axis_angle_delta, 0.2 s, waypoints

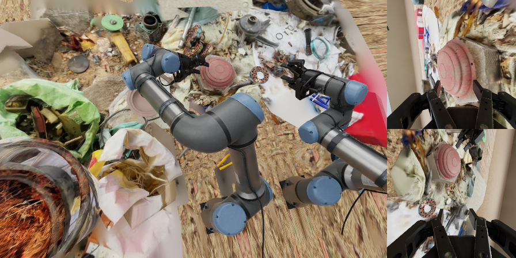R 526 -182 256, 72 27 -64, 60 22 77, 53. L 692 115 97, -8 -86 -51, 4 50 -86, 66. Camera 143 426 1051, 25 -18 -95, -24 -96 12

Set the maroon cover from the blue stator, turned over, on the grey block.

right position: 0.0 0.0 0.0; gripper: 5.3
left position: 0.3 3.0 2.5; rotation: 1.00 -0.04 0.01 3.2; gripper: 6.6
